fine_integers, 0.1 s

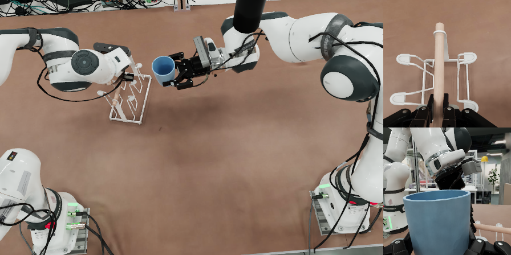R 413 103 253, -20 98 -2, 98 20 0, 72. L 460 262 185, 44 -7 -90, -23 -97 -3, 16. Camera -184 28 1153, 39 -2 -92, -7 -100 -1
41261,10337,25322,-10801,-13112,-10495,7213,45984,26236,18451,30148,-3582,7126,1594

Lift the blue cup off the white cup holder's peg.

41174,10217,25354,-10804,-13083,-10489,3229,45984,26236,18451,30148,-3582,7126,3
